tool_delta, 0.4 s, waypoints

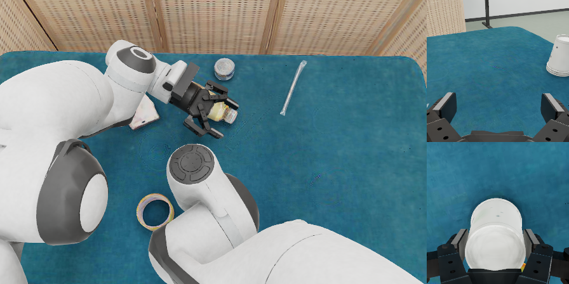R -35 776 157, 0 100 -1, -29 -1 -96, 55. L 34 732 376, 85 32 -41, -44 0 -90, 85. Camera 860, -1 92 40, 100 1 0

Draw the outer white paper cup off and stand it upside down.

R498498512501500500460 L501500501500500500500
